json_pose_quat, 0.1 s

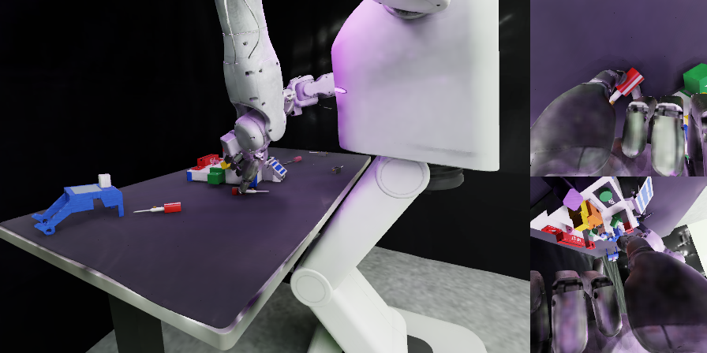R 443 -114 176, 2 57 -82, -90 -35 -26, 36, tips -41 -72 200, -38 -116 199, -18 -75 99, 1 -78 90, 19 -87 80. L 373 189 11, 42 26 -87, 53 -85 0, 16, tips -41 83 194, -40 108 195, -17 75 101, 3 76 93, 21 82 84. Camera -30 775 243, 47 -85 -26, -88 -48 0
{"right": {"position": [0.443, -0.114, 0.176], "rotation": [0.258, -0.807, 0.510, 0.150], "gripper": 0.036, "thumb": [-0.041, -0.072, 0.200], "index": [-0.038, -0.116, 0.199], "middle": [-0.018, -0.075, 0.099], "ring": [0.001, -0.078, 0.090], "little": [0.019, -0.087, 0.080]}, "left": {"position": [0.373, 0.189, 0.011], "rotation": [0.070, -0.929, -0.265, -0.248], "gripper": 0.016, "thumb": [-0.041, 0.083, 0.194], "index": [-0.040, 0.108, 0.195], "middle": [-0.017, 0.075, 0.101], "ring": [0.003, 0.076, 0.093], "little": [0.021, 0.082, 0.084]}}

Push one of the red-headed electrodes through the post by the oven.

{"right": {"gripper": 0.038, "thumb": [-0.040, -0.073, 0.200], "index": [-0.037, -0.115, 0.199]}, "left": {"position": [0.373, 0.188, 0.022], "gripper": 0.005}}
